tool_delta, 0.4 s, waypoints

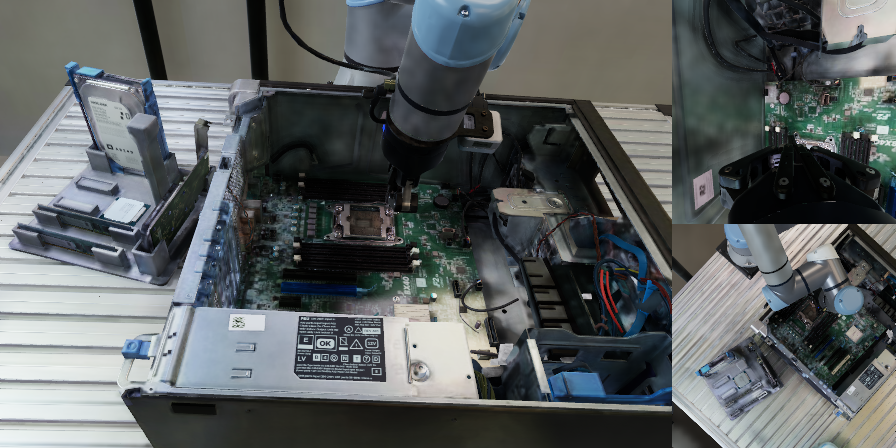R 105 427 481, 1 95 31, -2 31 -95, 0. Camera 473, 4 71 70, 100 -6 0

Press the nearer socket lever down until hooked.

R500503503499500500499
